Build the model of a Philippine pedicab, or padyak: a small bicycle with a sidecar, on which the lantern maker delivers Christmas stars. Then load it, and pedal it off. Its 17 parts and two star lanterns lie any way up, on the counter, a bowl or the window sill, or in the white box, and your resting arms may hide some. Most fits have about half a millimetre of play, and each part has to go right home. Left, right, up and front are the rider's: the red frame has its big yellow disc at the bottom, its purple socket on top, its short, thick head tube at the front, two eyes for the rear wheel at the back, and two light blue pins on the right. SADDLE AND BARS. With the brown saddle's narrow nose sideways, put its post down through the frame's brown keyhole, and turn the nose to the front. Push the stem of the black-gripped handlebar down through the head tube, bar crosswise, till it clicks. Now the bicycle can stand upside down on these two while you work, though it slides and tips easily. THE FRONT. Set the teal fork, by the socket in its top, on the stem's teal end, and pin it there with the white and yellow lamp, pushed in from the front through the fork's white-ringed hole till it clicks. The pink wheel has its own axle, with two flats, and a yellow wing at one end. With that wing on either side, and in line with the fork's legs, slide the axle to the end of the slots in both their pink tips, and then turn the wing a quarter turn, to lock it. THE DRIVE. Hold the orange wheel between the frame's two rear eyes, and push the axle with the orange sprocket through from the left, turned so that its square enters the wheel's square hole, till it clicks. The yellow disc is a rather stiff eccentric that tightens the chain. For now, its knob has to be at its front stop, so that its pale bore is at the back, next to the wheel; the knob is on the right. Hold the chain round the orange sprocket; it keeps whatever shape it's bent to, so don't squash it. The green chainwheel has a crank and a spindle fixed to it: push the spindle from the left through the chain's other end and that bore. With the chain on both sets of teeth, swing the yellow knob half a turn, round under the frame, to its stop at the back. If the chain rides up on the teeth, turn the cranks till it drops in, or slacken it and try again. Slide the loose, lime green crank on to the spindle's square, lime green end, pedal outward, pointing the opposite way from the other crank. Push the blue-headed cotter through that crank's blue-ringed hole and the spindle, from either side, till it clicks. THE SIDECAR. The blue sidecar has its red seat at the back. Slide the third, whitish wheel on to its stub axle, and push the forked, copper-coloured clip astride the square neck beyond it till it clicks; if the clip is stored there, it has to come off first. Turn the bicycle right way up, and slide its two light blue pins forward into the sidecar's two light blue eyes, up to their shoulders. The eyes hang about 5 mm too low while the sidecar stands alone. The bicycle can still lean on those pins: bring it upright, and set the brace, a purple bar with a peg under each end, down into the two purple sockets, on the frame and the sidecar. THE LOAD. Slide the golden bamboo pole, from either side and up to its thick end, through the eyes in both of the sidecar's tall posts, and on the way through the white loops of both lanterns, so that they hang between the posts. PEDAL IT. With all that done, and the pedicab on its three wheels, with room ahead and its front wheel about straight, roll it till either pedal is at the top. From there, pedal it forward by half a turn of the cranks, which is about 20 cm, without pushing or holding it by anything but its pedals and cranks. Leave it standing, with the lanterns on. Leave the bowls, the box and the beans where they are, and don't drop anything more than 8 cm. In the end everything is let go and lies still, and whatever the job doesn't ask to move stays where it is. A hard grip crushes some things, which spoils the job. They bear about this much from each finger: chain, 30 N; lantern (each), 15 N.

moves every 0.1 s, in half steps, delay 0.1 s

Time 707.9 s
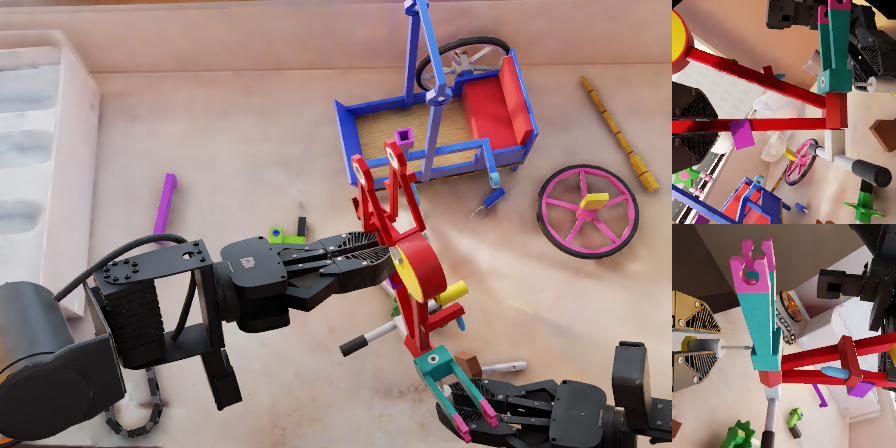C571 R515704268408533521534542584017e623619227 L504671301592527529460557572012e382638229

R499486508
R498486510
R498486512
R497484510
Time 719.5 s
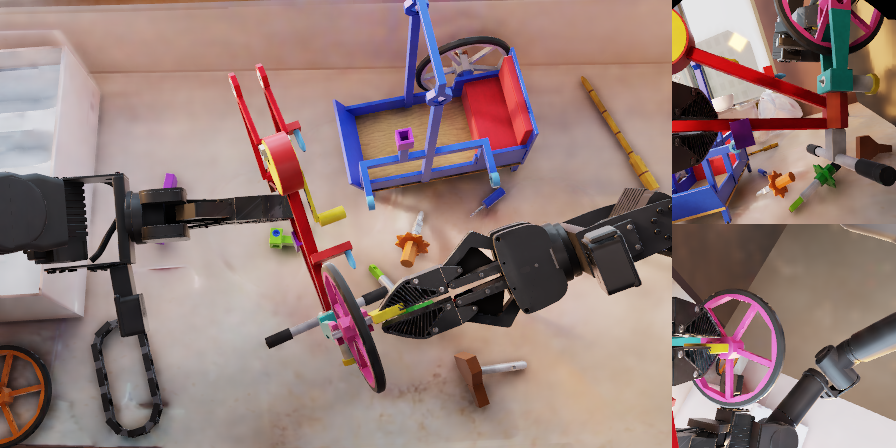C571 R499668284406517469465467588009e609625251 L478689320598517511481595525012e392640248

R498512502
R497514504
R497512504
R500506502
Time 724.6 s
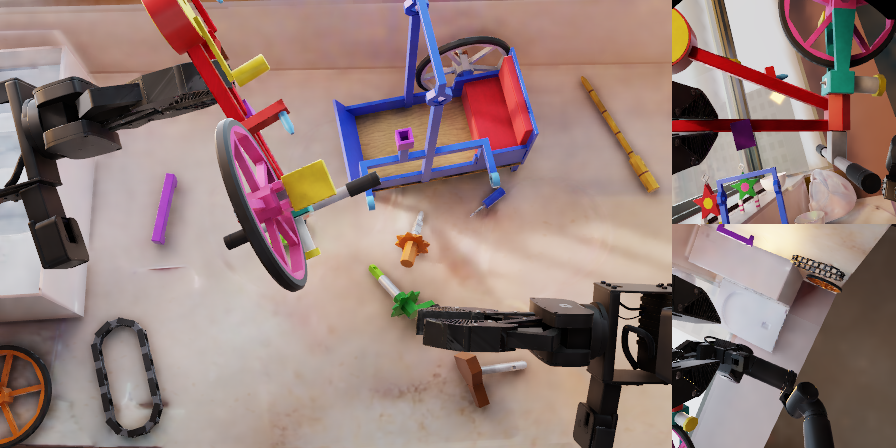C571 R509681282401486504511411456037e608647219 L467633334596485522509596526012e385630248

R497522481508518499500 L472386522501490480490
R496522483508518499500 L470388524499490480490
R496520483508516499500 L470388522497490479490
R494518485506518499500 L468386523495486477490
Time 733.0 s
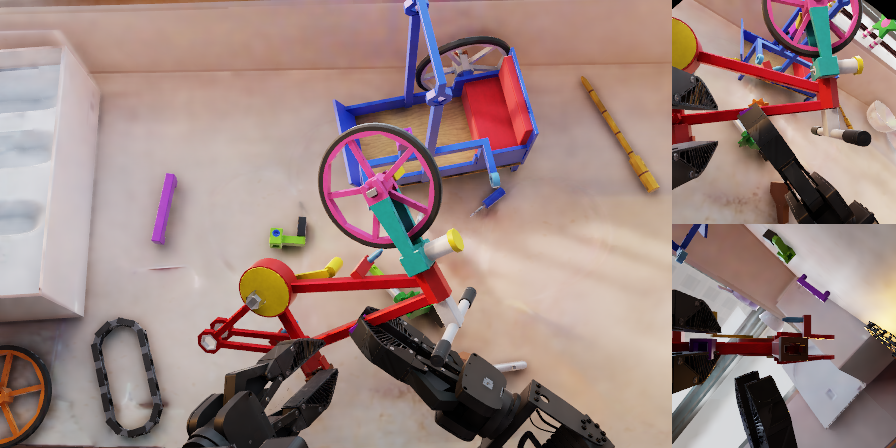C571 R493691287418485555473425440018e592659192 L485693277554561558532549419031e376633216

R487436569495500465490 L524522475505546521500
R489402583500498460490 L530520490505544523500
R485404583500498458490 L537520498502544525500
R486404581500496460490 L543518509498544524500
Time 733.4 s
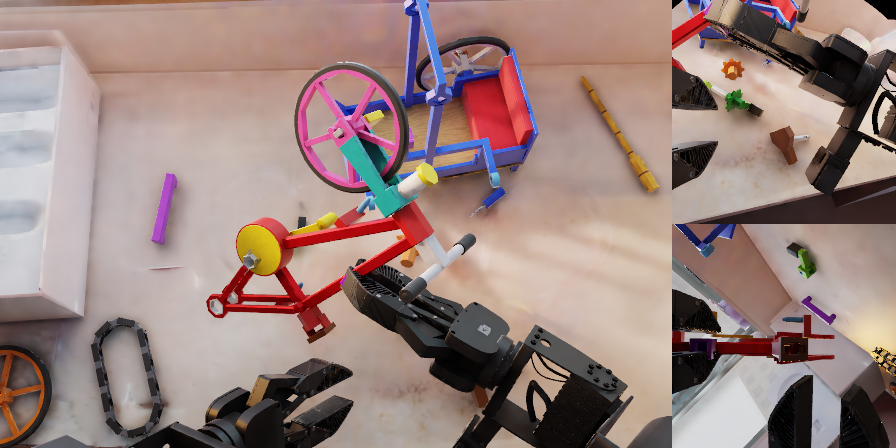C571 R491681300418510556454430445018e599655203 L490698271560570538494552415031e376632223

R485404585500498460490 L546520515496542526500
R488400591504498458490 L549516526494540525500
R486396593504498458490e472466668 L553516526490540525500
R485396597502500458490 L553514536490540525500
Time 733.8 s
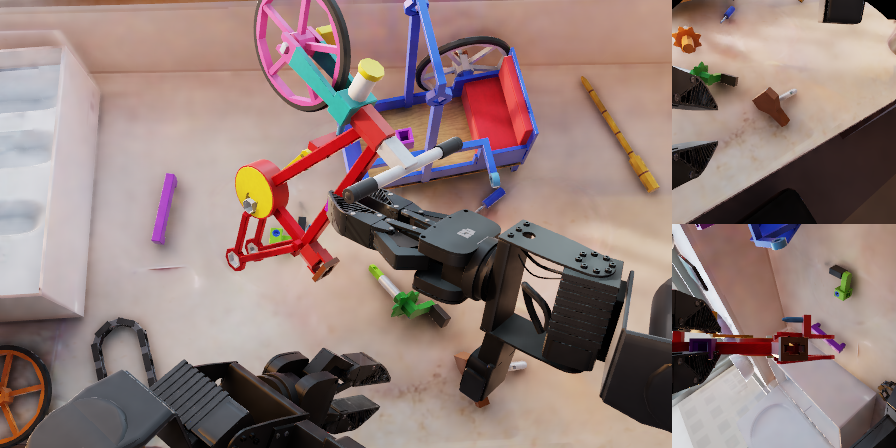C571 R488663317426541553433448447018e598649233 L500704272552585510454538420031e389639242

R485398595502498458490 L553514538488540526500
R484400593502498460490 L553514538484538526500
R485400595500500458490 L554514541482536524500e606498585
R484404593498500457490 L554516541480536523500e618494577
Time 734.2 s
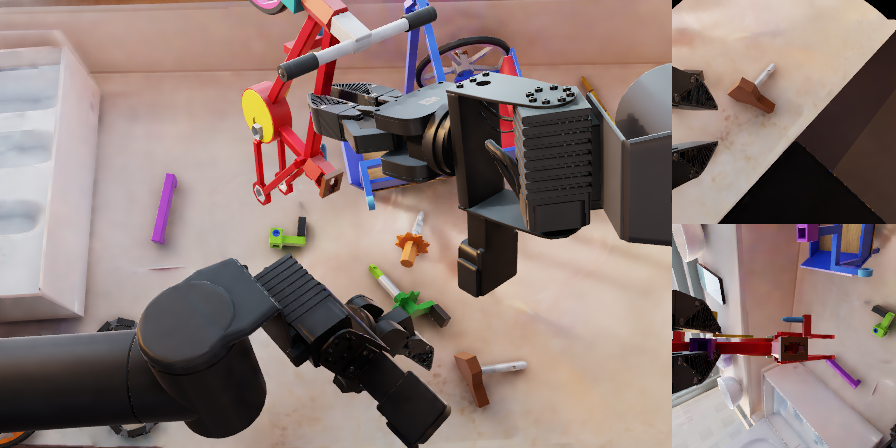C571 R485646334441564550421469447018e585632264 L510708277534593484426516434031e409640262

R485402595500500458490 L556514541478536523500
R493440560502500474490 L551512538479534521500
R500472524503502490490 L547512536481530519500
R506504503 L537528520486520514500
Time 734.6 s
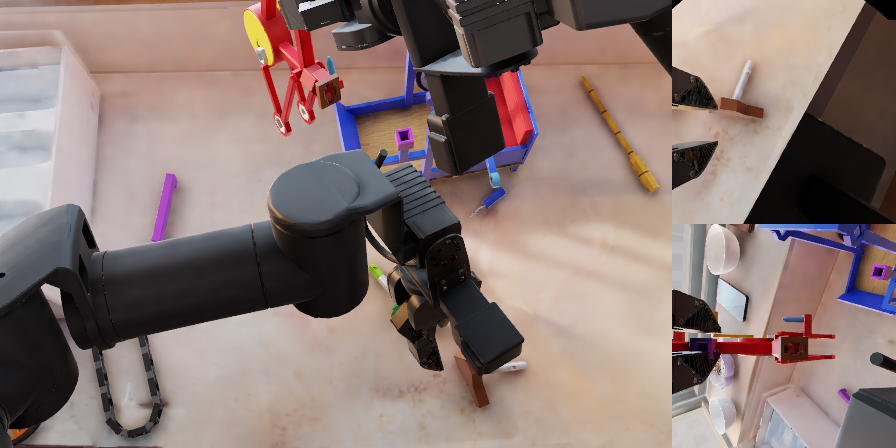C571 R483633345453573550417484447018e573612279 L520711282512592462411493455031e432638273

R506506503 L530542505490514511500
R503502505e508490501 L513530496495508507500
R503502505e508490501 L507508497
R506500503
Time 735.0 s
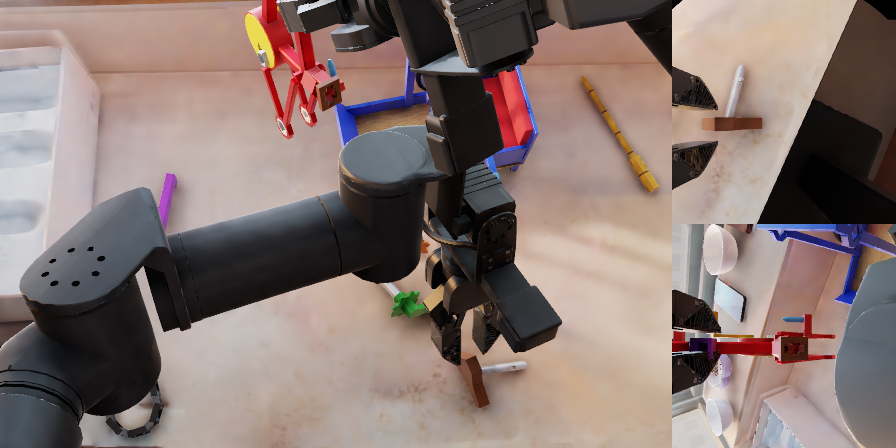C571 R483634345454573550417484447018e574611279 L524716283505590458409487461031e446637275

R504502503
hold
hold
hold
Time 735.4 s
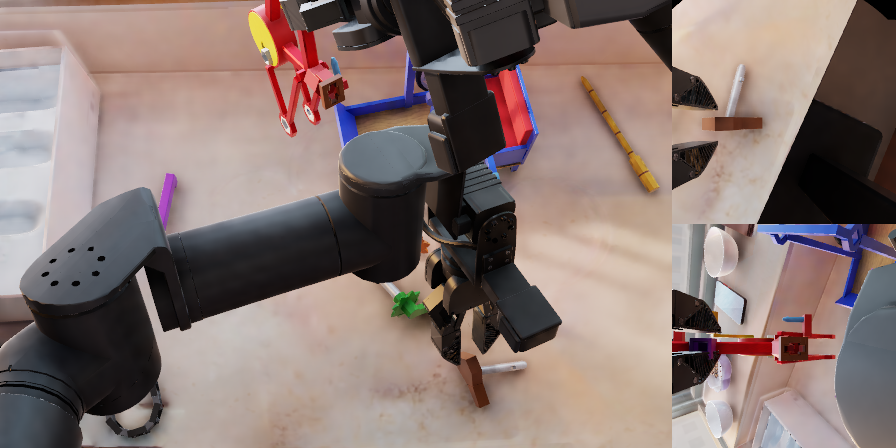C571 R483634346454573550417485447018e574611279 L524716283505590458409487461031e446637275

hold
hold
hold
L501510496
L501520492
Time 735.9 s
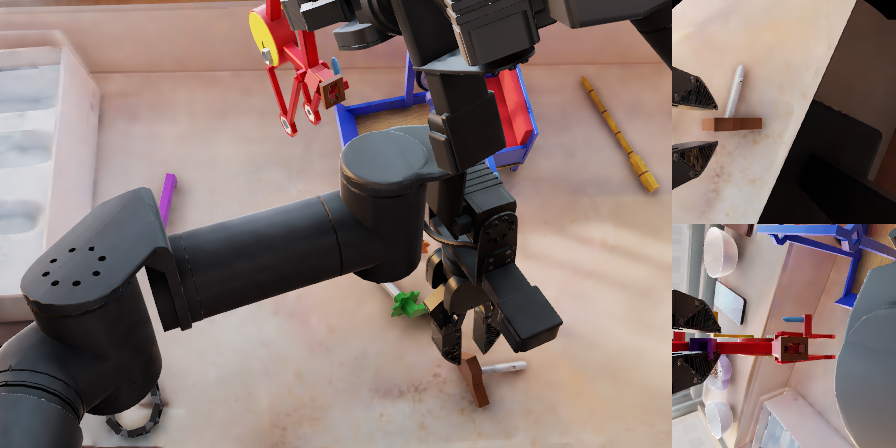C571 R483634346454573550417484447018e574611279 L524716283506590458409487461031e446637274

L502522490
L501514494
L501512494
L501514492
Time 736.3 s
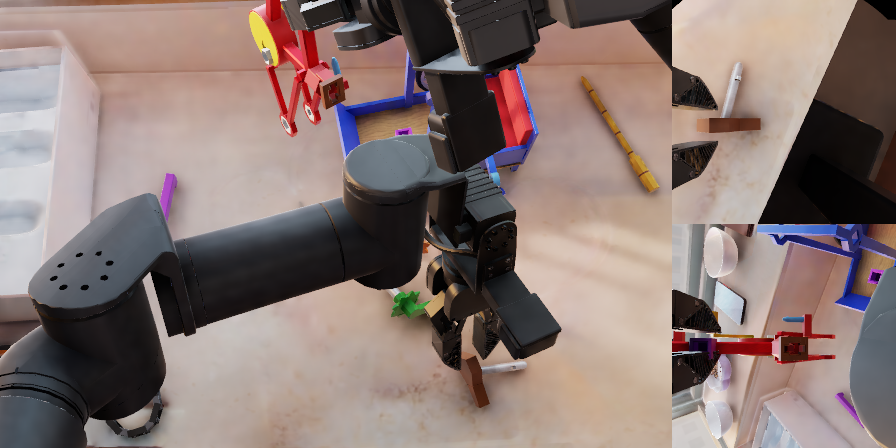C571 R483634346454573550417484447018e574611279 L525719282505590458409487461031e447638274

L501516492
L501516492
L501514492
L501508494498500500469
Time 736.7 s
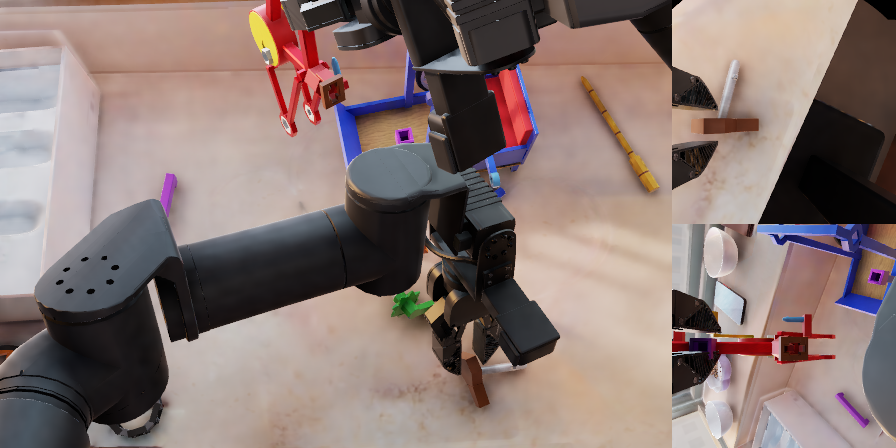C571 R483634346454573550417484447018e574611279 L525722280505590458409487461031e447639273

L500504498498500500469
L500502498500500500479
L500502498500500498487
L500502498500500498487
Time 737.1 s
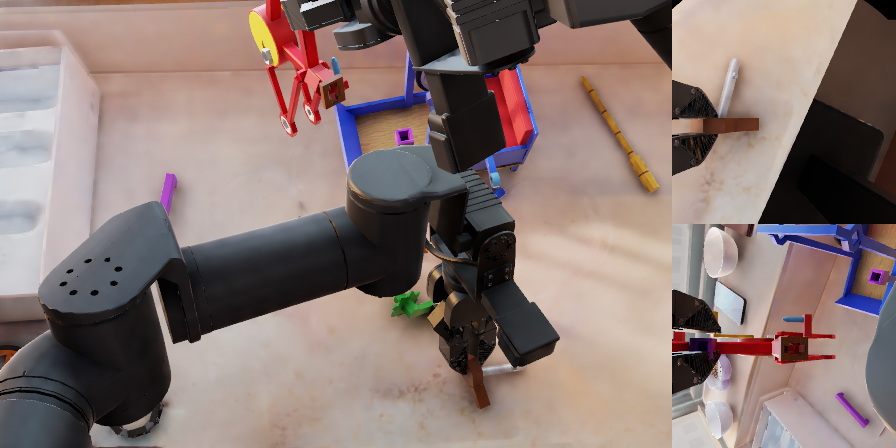C571 R483634346454573550417484447018e574611279 L525722280506590457409487461014e447639273

L498502500500500500487
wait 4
L497462495497496495490
L495422493493494491490
L490412486478480470490
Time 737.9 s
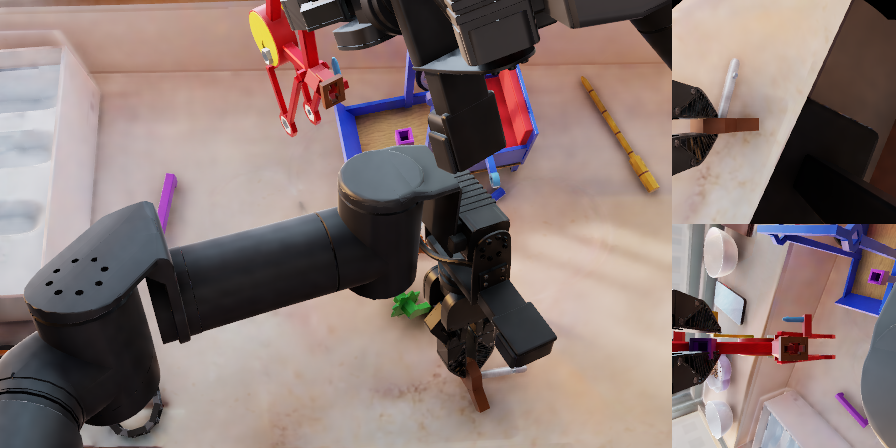C571 R483634346454573550417484447018e574611279 L524718279508589455409488460014e442640272

L484420475465468450490
R527492480501512520490 L466432473460464447490
R555484460500524538490 L468430469460466445490
R575494449499528544490 L468428473460466445490
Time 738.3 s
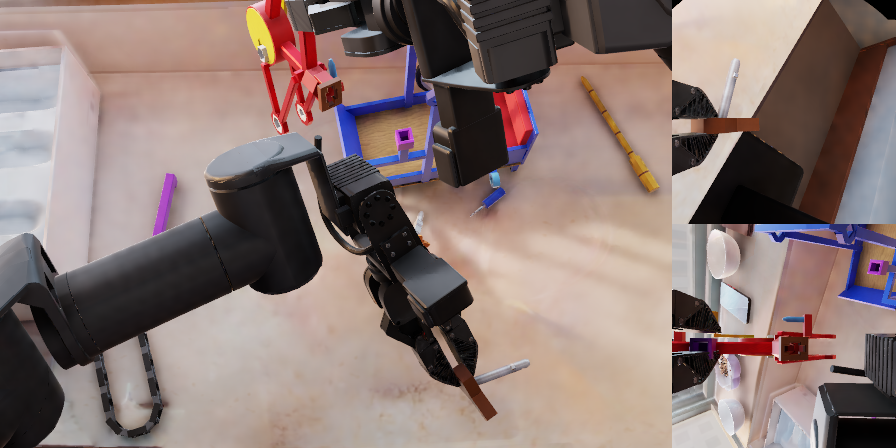C571 R486631343450568554416476452018e580616275 L520702273546567441419505442014e421644265

R569500446499528544490 L465428476460466445490
R569504444499528544490 L467426479458466445490
R569508444499528544490e583570365 L465426478458468445490
R571512444499528544490e573556351 L466424483456470445490
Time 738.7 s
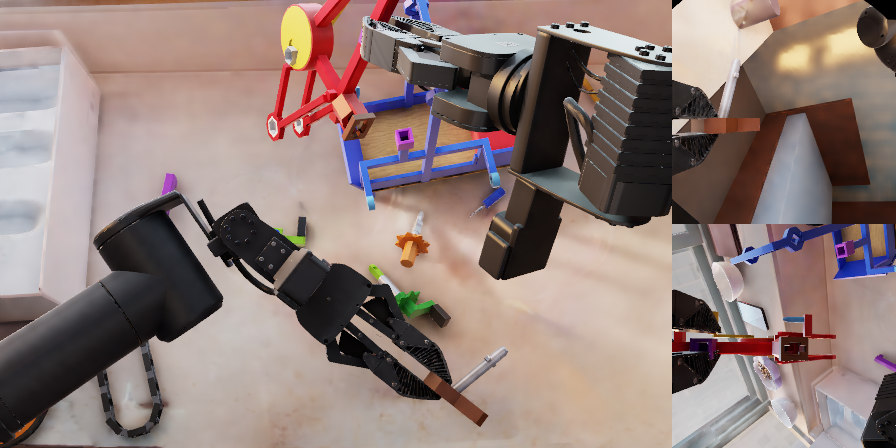C571 R502628332443546567422445471018e600636249 L513683267582515445443514419014e404651247

R571518444498528542490 L470422487454472446490
R569524444495528544490 L479416491451474448490
R567526444498528542490 L485414494451476448490
R567532444496528542490 L508408501449478450490
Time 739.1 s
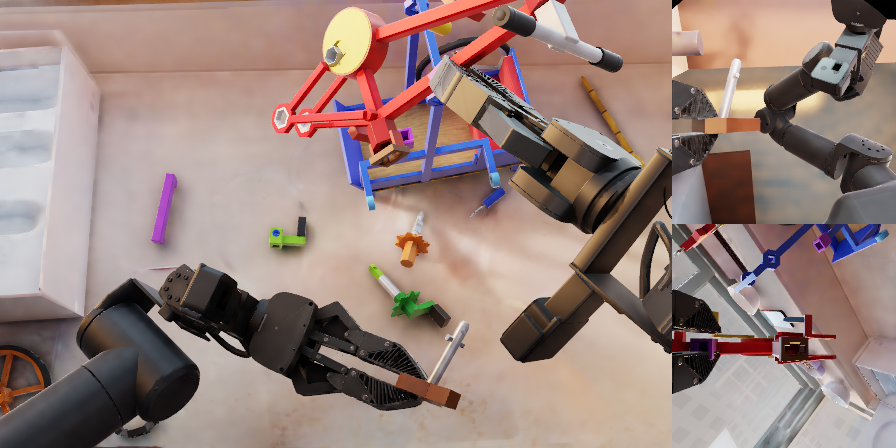C571 R514629324445529578436425483018e608645222 L509667266588470462461503408014e402657233

R565534443495526544490 L531402509445478451490
R567538444495528544490 L555414523451482460490e557542448
R569540444495530544490 L572430533458486467490e574544463
R570542442495530546490 L544456527477492480490
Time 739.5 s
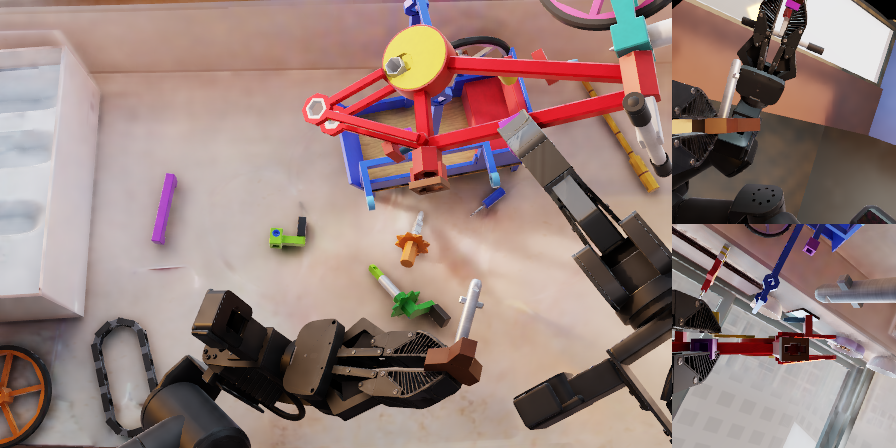C571 R528633314455512588461408493018e602649188 L517650270577436493473478406014e408663223

R569544444495530546490e427460353 L512484504495498493490
R569550444497530546490e428450376 L497498504
R565552443497528546490 L499498504
R536540463494516527490 L499496504
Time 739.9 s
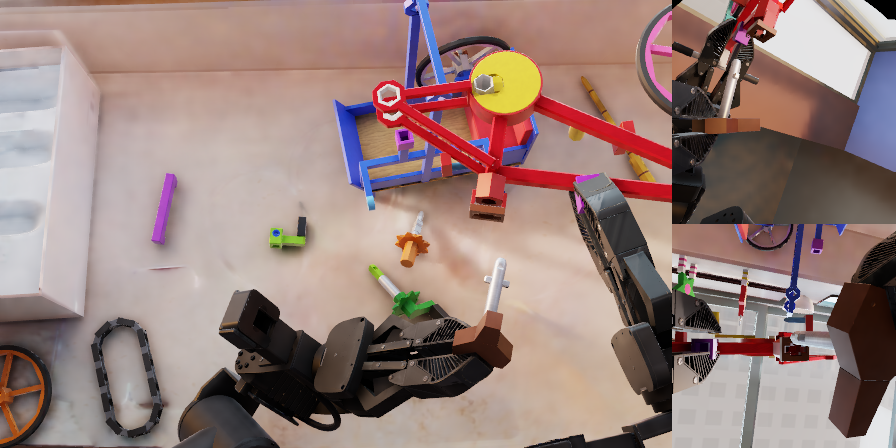C571 R543640303473499596493400497018e588644161 L520646271573432498473474407014e414666221

R508520485495504505490 L499496504
R495500495 L499496504
R494496497
R494496497
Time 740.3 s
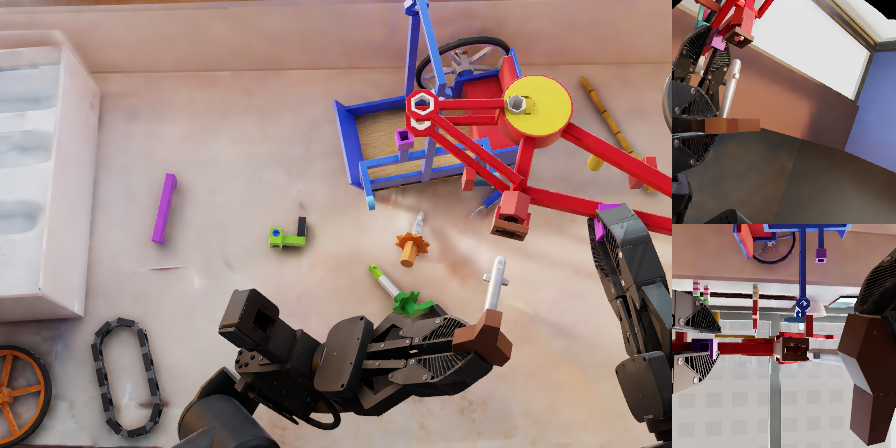C571 R546644300478500597500400500018e584640155 L520646272573432498474474407014e414666221

R494496497
R496496499
R496496499
hold
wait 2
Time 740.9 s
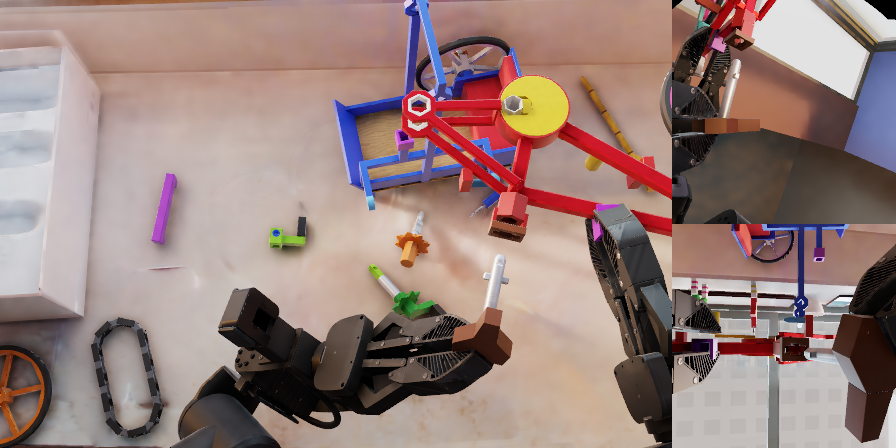C571 R546644300477500597500400500018e584640154 L520646272573431498474474407014e414666221

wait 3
L501502504
L504502511
L504506513
L504506513
L504506513
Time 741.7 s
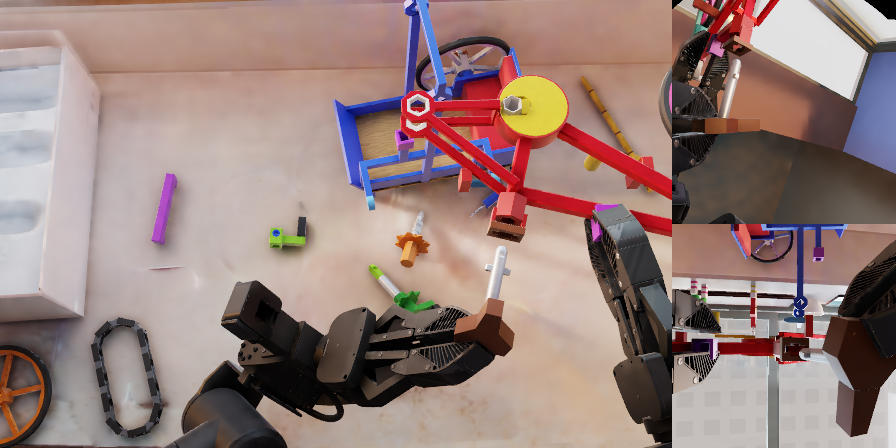C571 R546644300477500597500400500018e584640154 L521646274573431499474474407014e415666222

L503504509
L501504504
L502504500
hold
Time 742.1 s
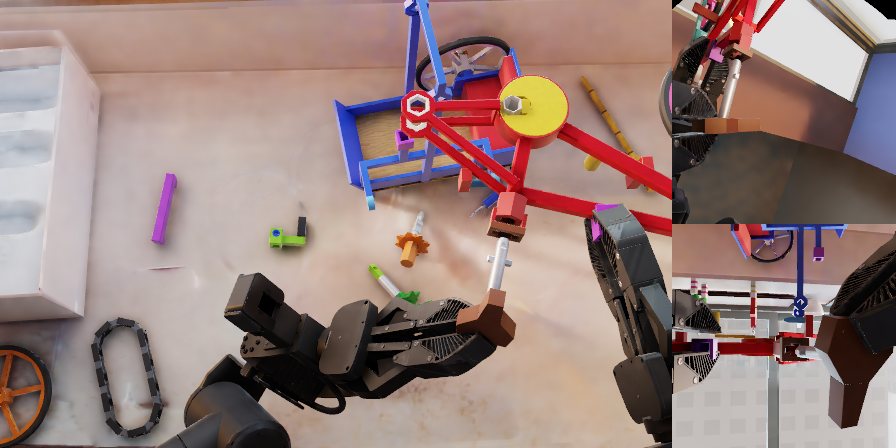C571 R546644300477500597500400500018e584640154 L522646275573431499474474407014e416667223

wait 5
L501502504
L501502508
L502500512
L502500514500500502490
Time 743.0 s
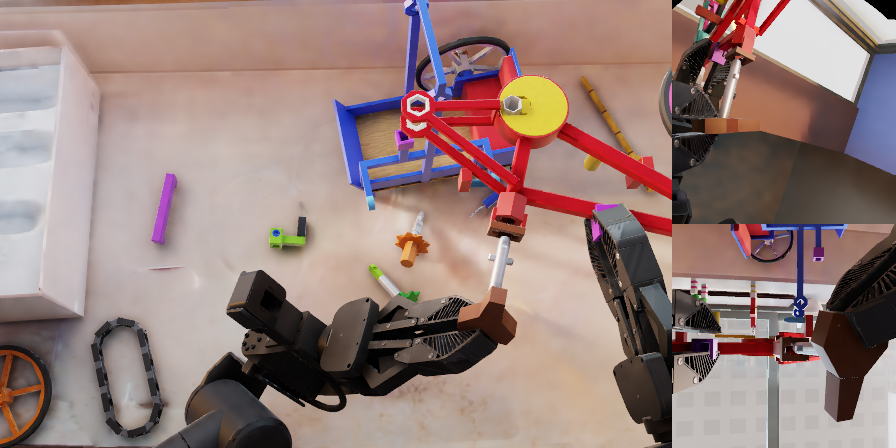C571 R546644300477500597500400500018e584640154 L522647276573432498474474407014e417667224

L502498514
L501500518
L504502517
L504500515
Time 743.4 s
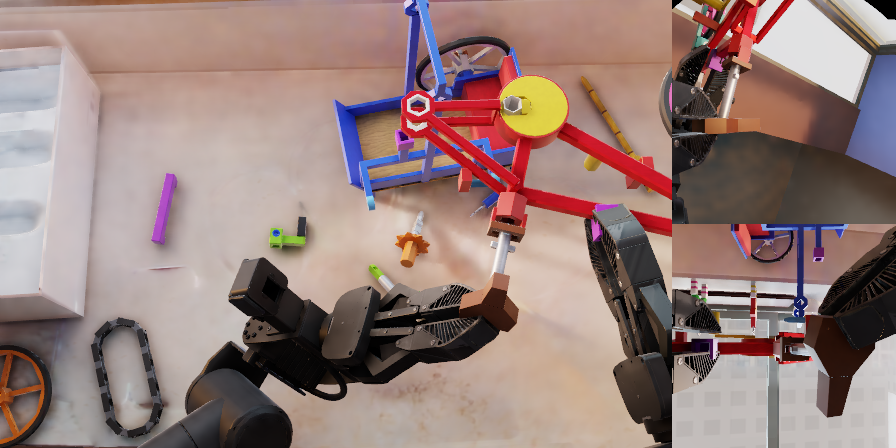C571 R546644300477500597500400500018e584640154 L523647279573432498473474407014e418667226

L504500515
L502500514
L504502515
L504502515
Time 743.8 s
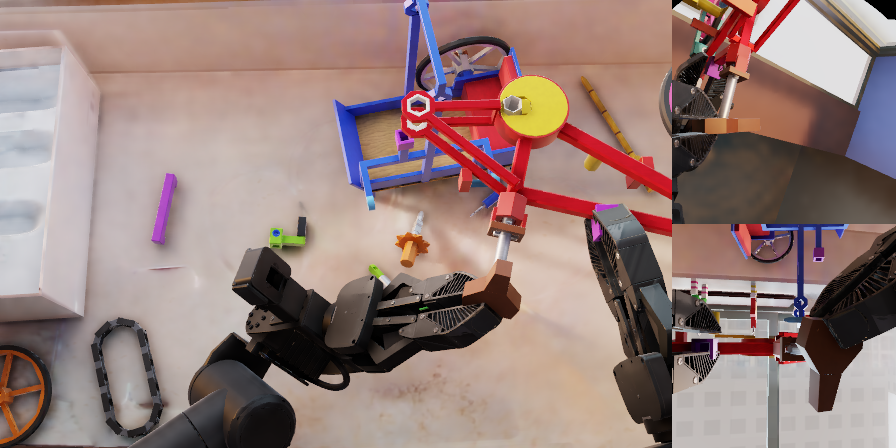C571 R546644300477500597500400500018e584640154 L523647281573432498474474407014e419667227

L504500515
L502500510
L501502504
hold
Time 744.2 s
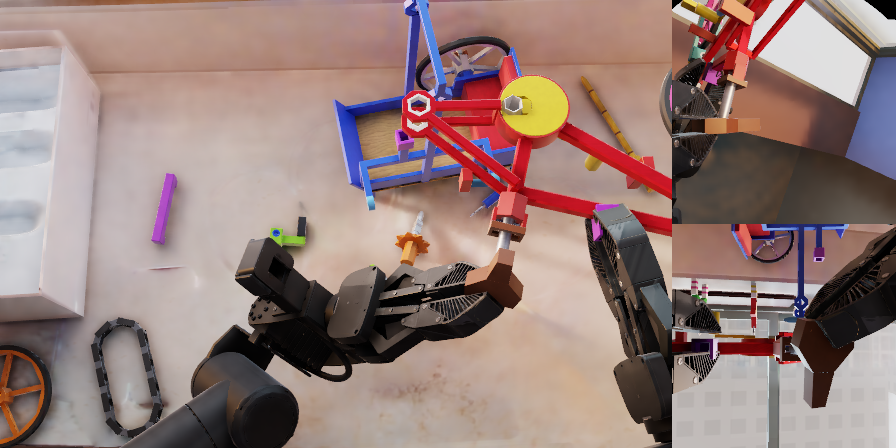C571 R546644300477500597500400500018e584640154 L524647283573432498474474407014e418666229

hold
L496502499507500521490
L494502499512500542490
L490500498514500551490
L490500500514500551490
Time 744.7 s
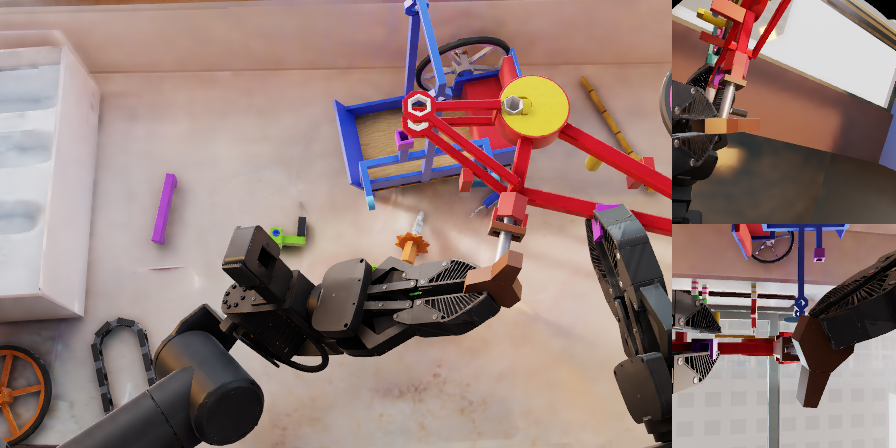C571 R546644300477500597500400500018e584640154 L523647284585448495479474406014e409661231

L490498500516502551490
L492498501516502551490
L492498501516500553490
L492496501516500553490
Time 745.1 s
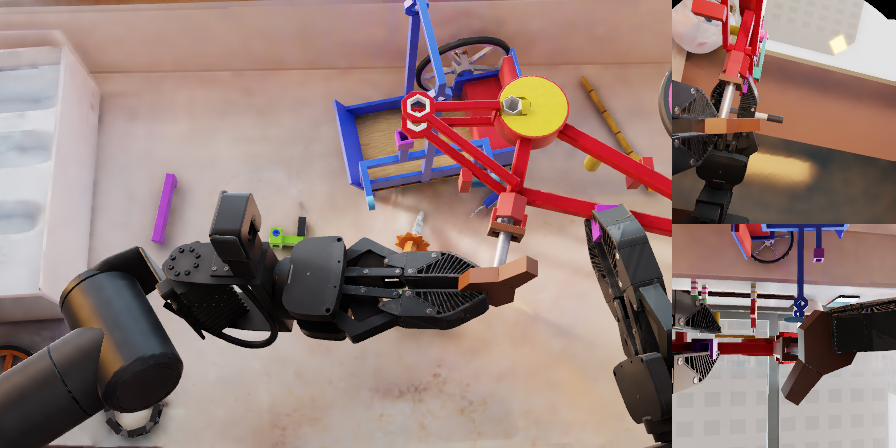C571 R546644300477500597500400500018e584640154 L522647284598483491488478403014e393647238

L492496501516500551490e467438531
L492496501516500551490e482446538
L492494501516500551490
L492494501518502551490
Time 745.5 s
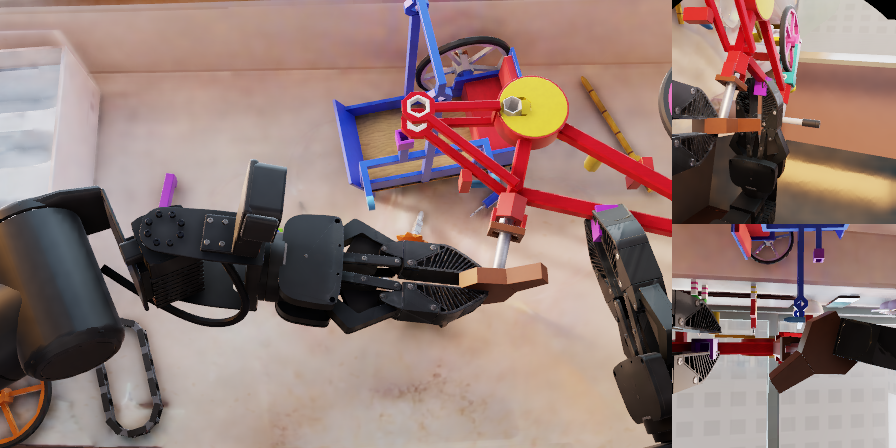C571 R546644300477500597500400500018e584640154 L520647284596527492496486401014e387633248

L494492501518502551490
L496492501516500551490
L498490502518500551490
L498490502518502551490
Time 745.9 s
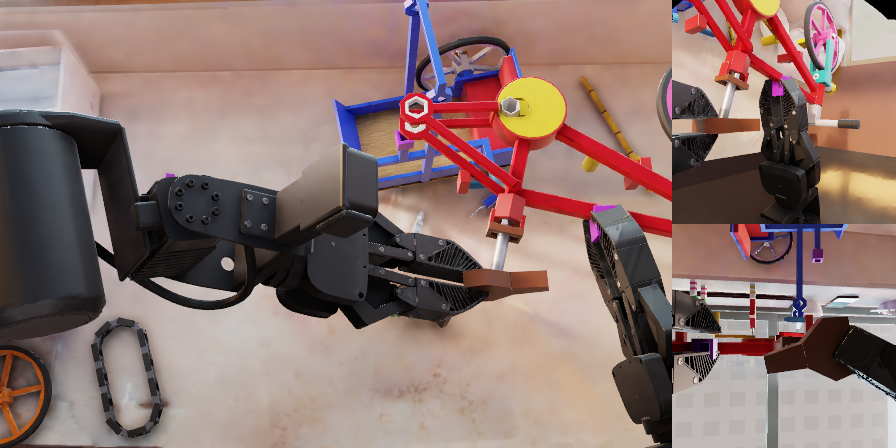C571 R546644300477500597500400500018e584640154 L519646284579561497500496400014e394622263

L498492502512502530490
L500496502503502509490
R502506500
R502506500 L500504500
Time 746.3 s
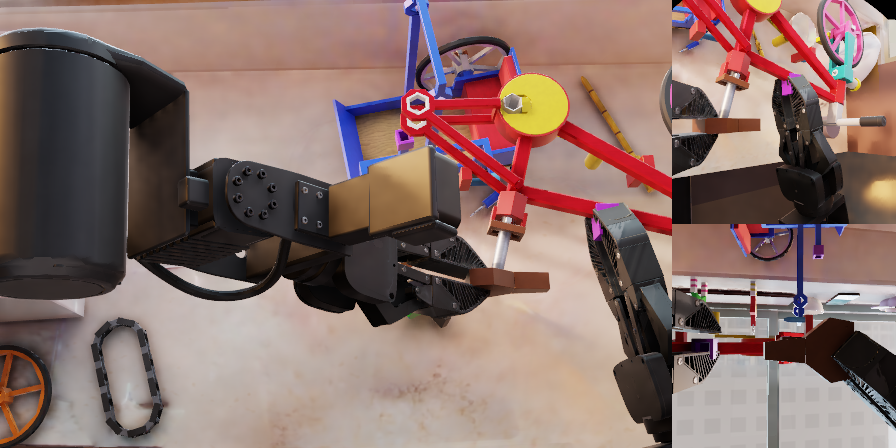C571 R546643300477499597500400499018e584640154 L519645285571570500499500400014e403615273

R502506500 L498504500
R500504500
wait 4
L500500500500500500514
L500500500502500500512
L500500500502500500510
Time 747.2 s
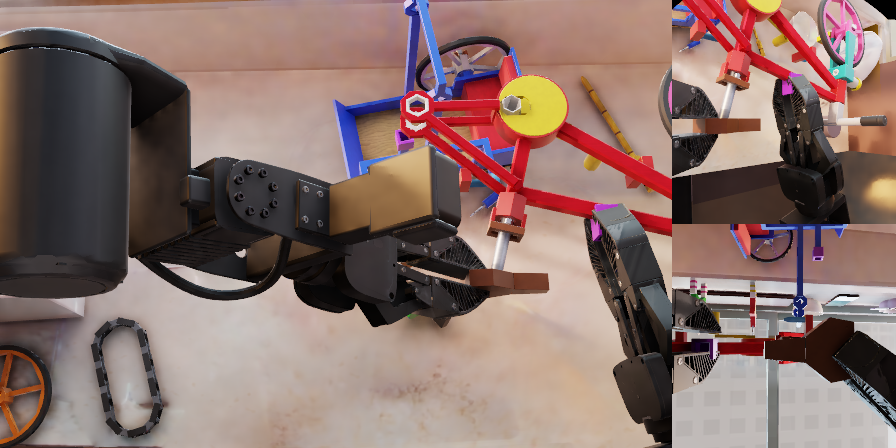C571 R546643300477499597500400499018e584640154 L519645285571571499499500400018e403615273

hold
hold
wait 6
L471476502498498500500
L441452501
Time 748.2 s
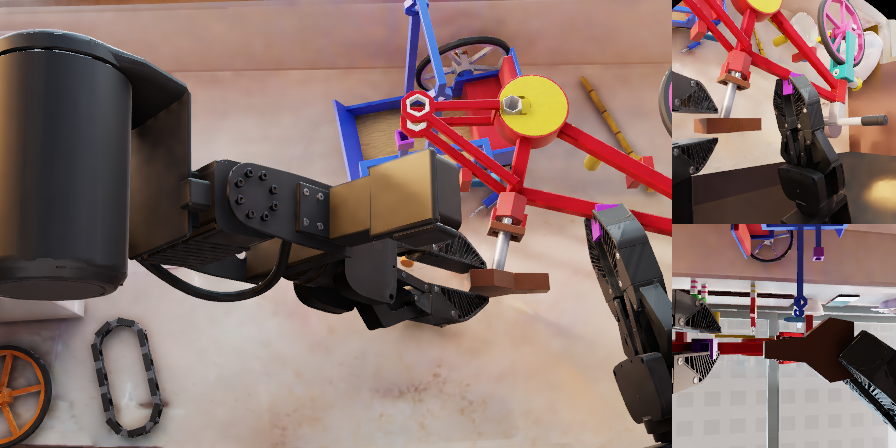C571 R546643300477499597500400500018e584640154 L518645284570571499499500400025e401615271

L408494518488478496500
L391550524477460492500e387510390
R497538477500492500490 L382584518470454495500e391510368
R493574456502486500490 L385588513472454498500
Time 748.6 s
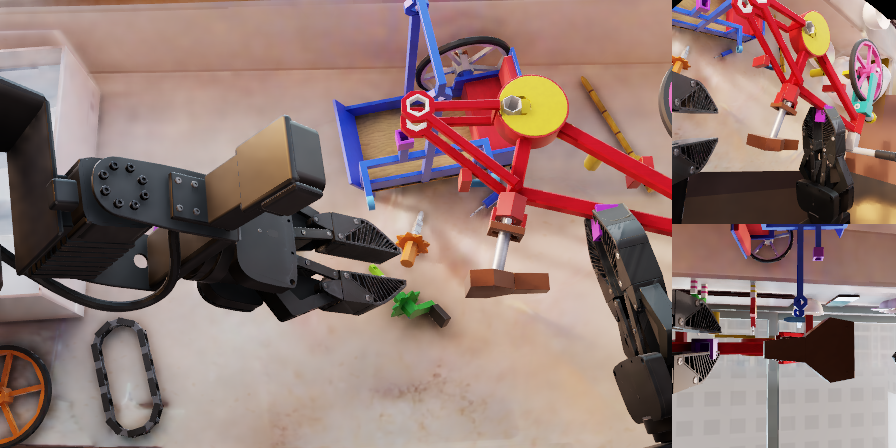C571 R545644299476498597501400499018e584639154 L499646288573568506518489402025e384613256

R494598446498482498490 L385586509474456498507
R496596445498482498490 L382588504474456500507
R496594445498482498490 L381586500475456504506
R494594445498482498490 L379586496477458507500
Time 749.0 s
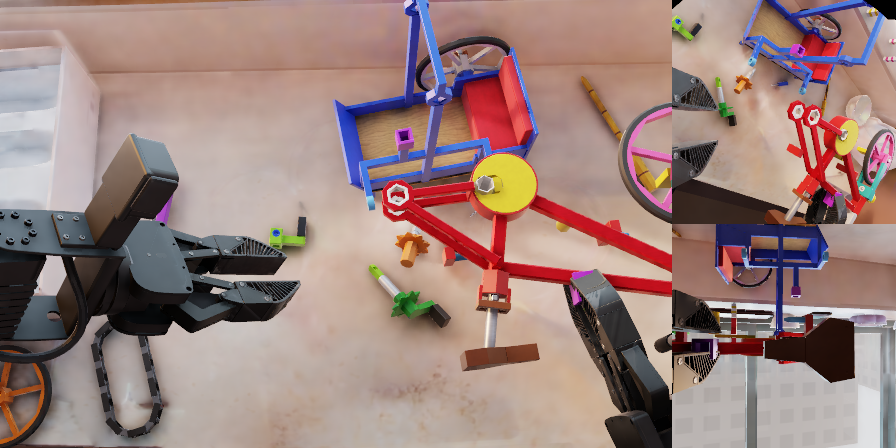C571 R544661289464497593501400497018e590633153 L476663291570569518548473416030e370607231

R492594446498482500490 L380586494479458507500
R492594446498482500490 L376586489478458509500
R492590448498482500490e530506529 L375582483478458511500
R492590448496484501490e530510531 L375578481480460511500
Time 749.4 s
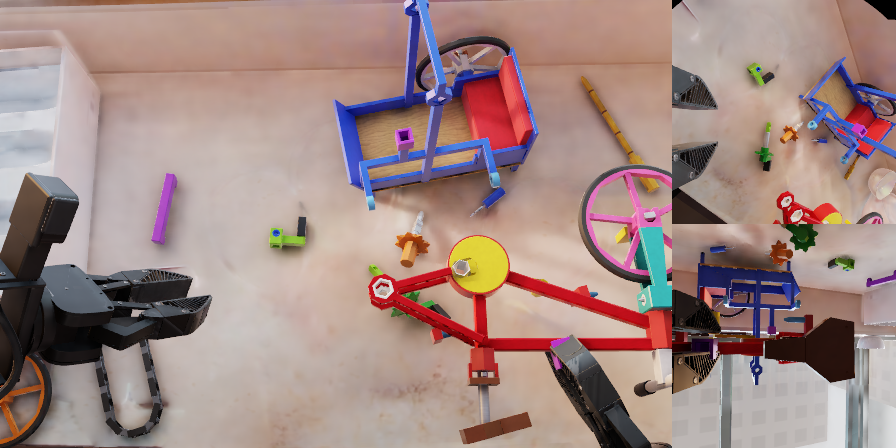C571 R542680278452498588500400498018e594633156 L451679291559575528571466439032e366594216

R492590446496482501490 L374576477482460513500
R492590446498482502490 L373574472481460515500
R496552471498490500490 L374570467483462516500e506458489
R499516494 L372566464485462518500e507462495
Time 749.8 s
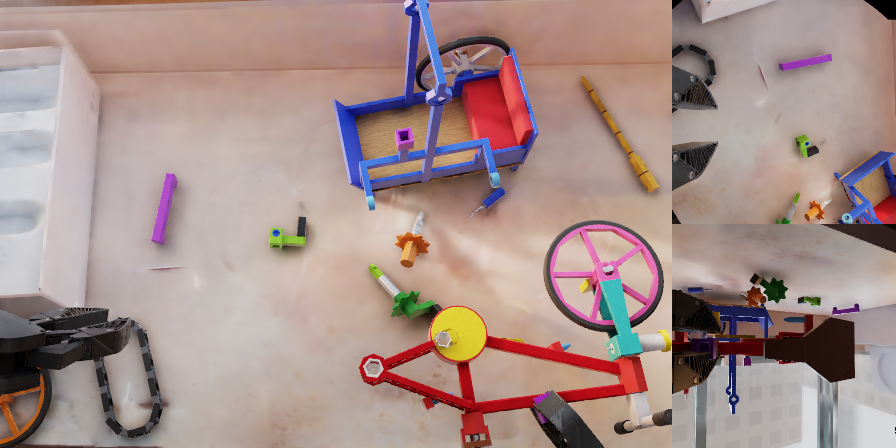C571 R541698267442499581501400500018e598636161 L426693287543584533589468466032e367585210

R499496504 L369564456483464520500
R500496502 L371558454483464520500
R500496502 L370552452485464522500
L372548450486466522500
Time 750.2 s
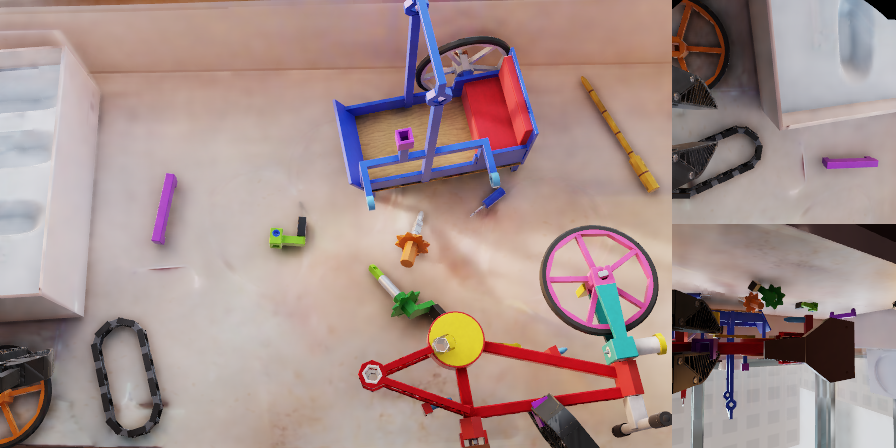C571 R540699267441500581500400500018e598636162 L399705280521592533598480494032e368580209

L371542444486468524500
L370538440486468524500
L401546459489476519500
L431556475492484513500
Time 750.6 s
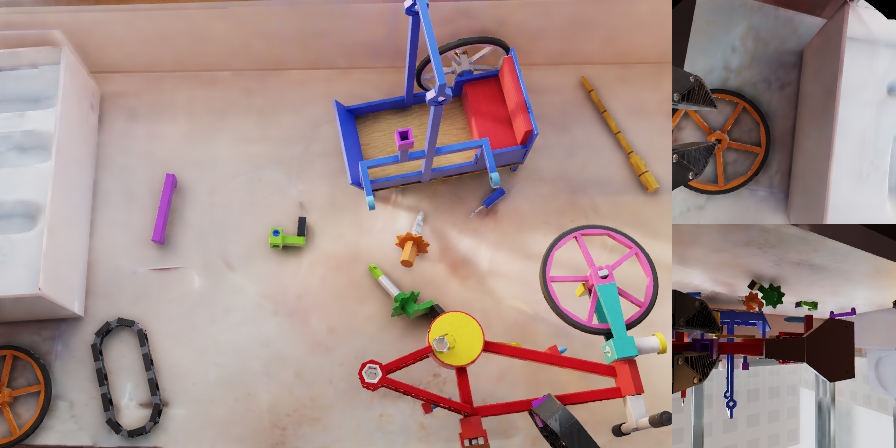C571 R540698267441500581501400500018e598636162 L374713270498596527598497517032e368579209

L473538490497492506500
L491514493
hold
hold
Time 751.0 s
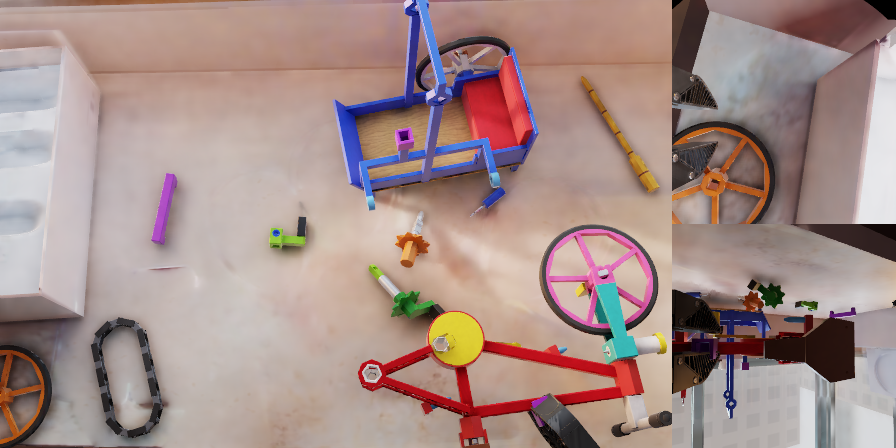C571 R540698267441500581501400500018e598636162 L368719268493597525597502522032e367583210

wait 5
L499512504
L501520506500500498500
L501520506
L497512504
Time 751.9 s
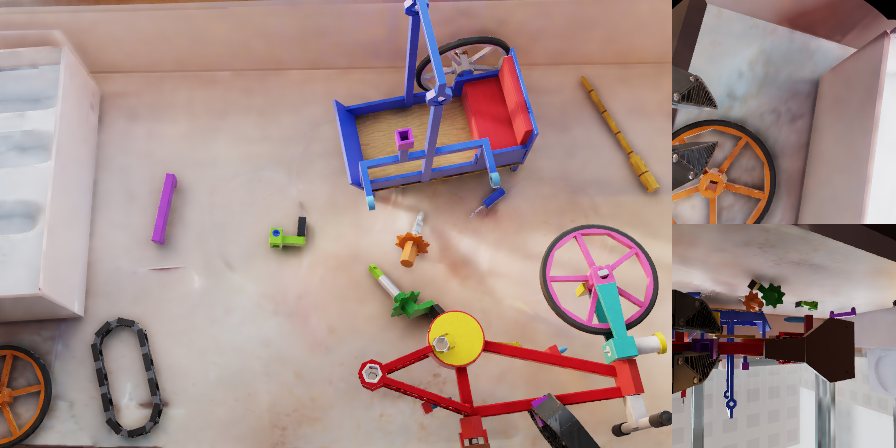C571 R540698267441500581501400500018e598636162 L368722269494597525597501523032e367586211

L499510504
L499512504
L499514504
L497512504
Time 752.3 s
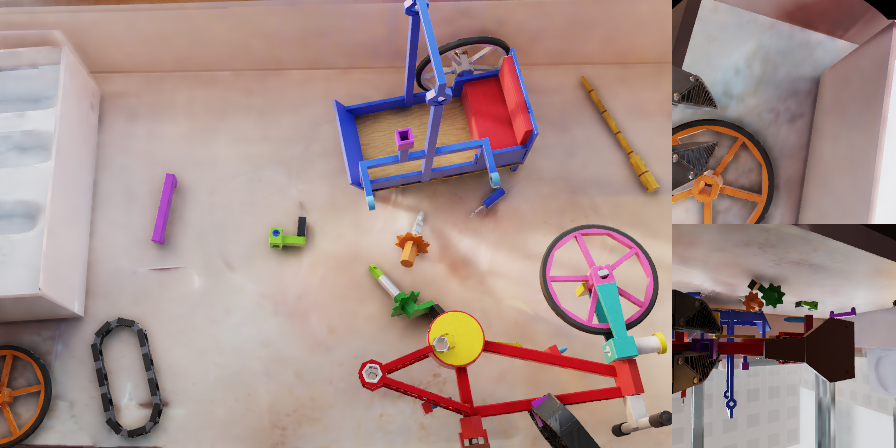C571 R540698267441500581501400500018e598636162 L368725269494597525597501523032e367589212

L497514504
L499508504
L500502502502500498468
L498500500502500500468
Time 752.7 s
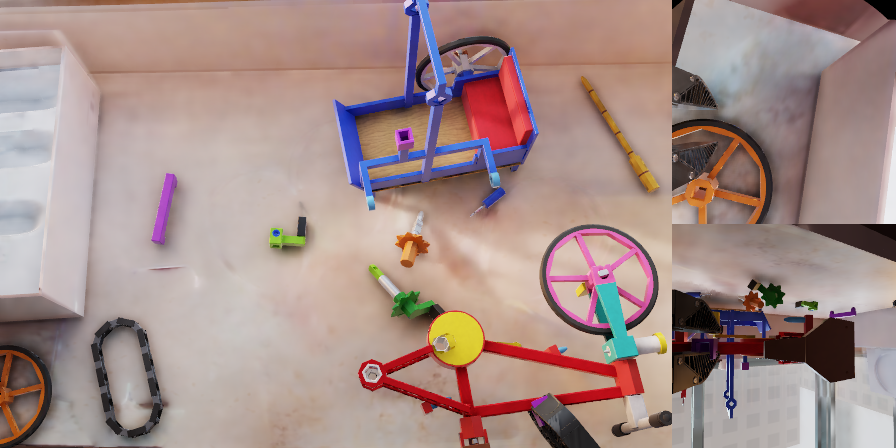C571 R540698267441500581501400500018e598636162 L368727270494597525597500523027e366590212

L496500497500500502477
L498500498500500500488
L498500498500500500488
L498500498498500500488
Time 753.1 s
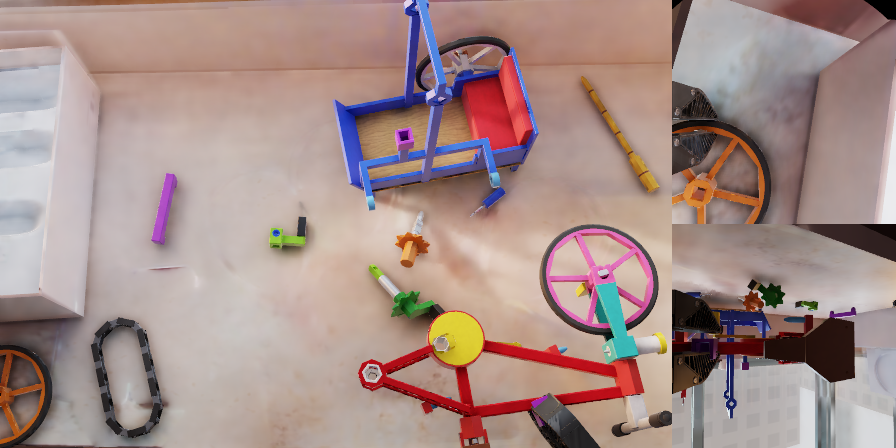C571 R540698267441500581501400500018e598636162 L368727270494596526597500523013e366590212

hold
hold
hold
hold
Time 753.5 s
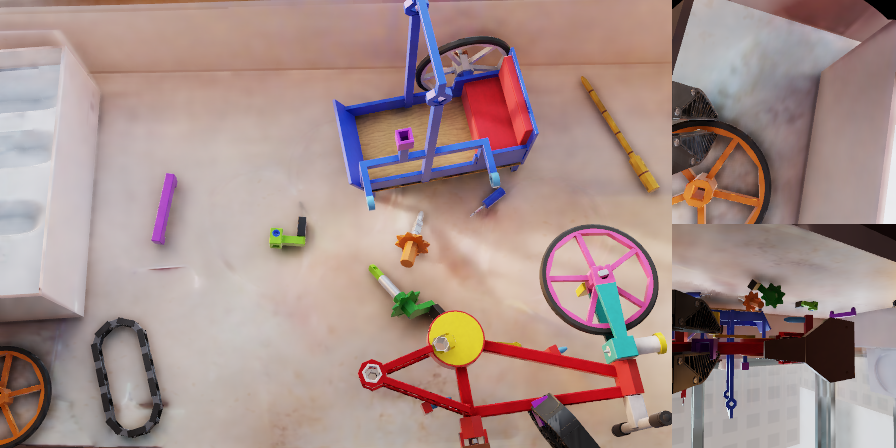C571 R540698267441500581501400500018e598636162 L368727270494597525597500522013e366589212

L512462504500504500490
L523426506500508500490
L572432529504524501490
L621460541502538500490
L649472543503544496490
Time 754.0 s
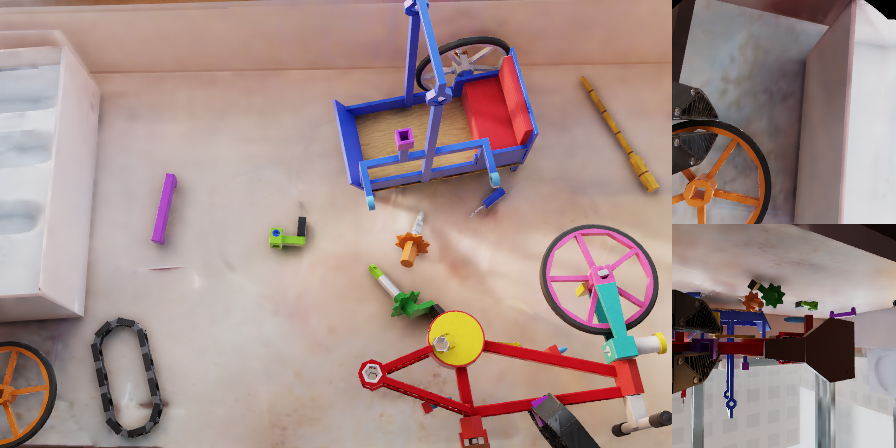C571 R540698267441500581501400500018e598636162 L377717271496597525599502511013e367584211

L644470548505546497490
L645472544502544498490
L644470548502544498490
L644468548503544496490
